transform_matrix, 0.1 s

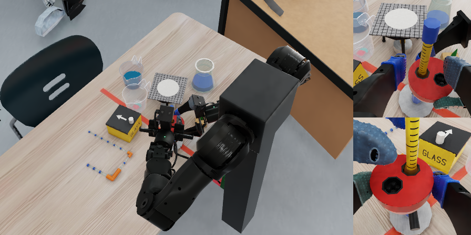R 252 -7 128, 63 70 -34, 74 -67 1, 62. L 260 9 175, 43 -82 -38, -88 -47 1, 41. Camera -186 544 1206, 35 -44 -83, -78 -63 1
right matrix: 0.222 0.743 0.631 0.252 0.256 -0.669 0.697 -0.007 0.941 0.007 -0.339 0.128; gripper: 0.062
left matrix: 0.190 -0.882 0.431 0.260 -0.331 -0.471 -0.818 0.009 0.924 0.013 -0.381 0.175; gripper: 0.041

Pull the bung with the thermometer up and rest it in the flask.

right matrix: 0.256 0.743 0.618 0.246 0.281 -0.669 0.688 -0.013 0.925 -0.002 -0.380 0.116; gripper: 0.021
left matrix: 0.182 -0.882 0.434 0.256 -0.311 -0.471 -0.826 0.016 0.933 0.015 -0.360 0.179; gripper: 0.042
